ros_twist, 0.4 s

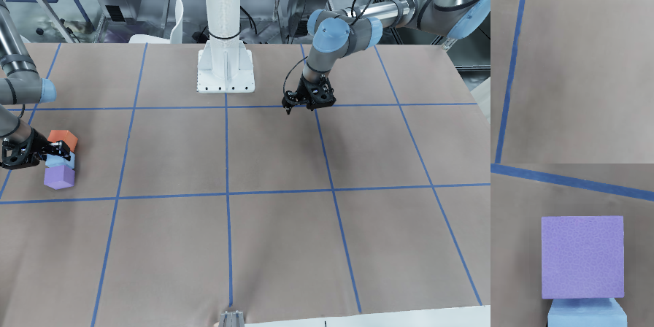R 455 -614 39, 0 0 -100, 15 -99 -1, 57. L 344 264 146, 0 0 -100, 15 -99 0, 87. Camera 855 -2 821, -41 7 -91, 6 100 5

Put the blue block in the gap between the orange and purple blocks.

right_twist: {linear: {x: 0.000, y: 0.001, z: 0.020}, angular: {x: 0.00, y: 0.00, z: 0.00}}
right_gripper: {position: 0.088}
left_twist: {linear: {x: 0.000, y: 0.000, z: 0.000}, angular: {x: 0.00, y: 0.00, z: 0.00}}
left_gripper: {position: 0.087}
